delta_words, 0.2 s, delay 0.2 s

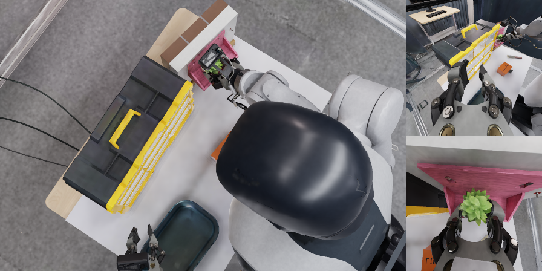R 26 1445 435, -58 66 48, 63 0 77, 54. L -145 1238 -34, -13 24 96, 99 1 13, 22. Camera 1601, 0 99 16, 100 0 0

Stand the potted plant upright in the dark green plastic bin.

R right 40 up 23 near 42 ccw 6 close 7 L right 0
